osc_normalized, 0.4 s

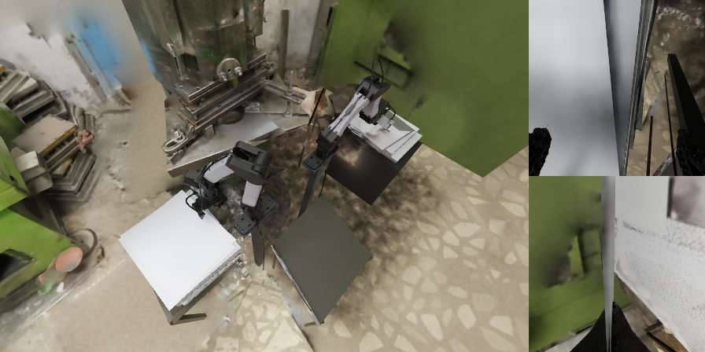R -38 -765 276, 4 -85 -52, 11 52 -85, 1. L 159 357 327, -5 26 -96, -3 -97 -26, 93. Camera -339 515 1358, 38 -38 -85, -71 -71 0

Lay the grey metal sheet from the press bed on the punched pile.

[0.001, -0.032, -0.032, 0.000, 0.000, 0.000, 1.00, -0.001, 0.003, 0.001, -0.001, -0.005, 0.005, -1.00]
